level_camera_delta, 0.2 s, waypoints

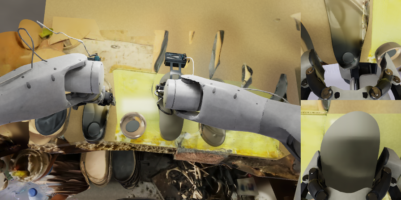R 123 827 393, 0 87 50, 100 4 -7, 104. L -130 793 321, 1 99 14, 100 -1 0, 116. Camera 868, 5 92 39, 100 -6 0

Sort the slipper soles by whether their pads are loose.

R505529502499502495461 L498517500500500501501
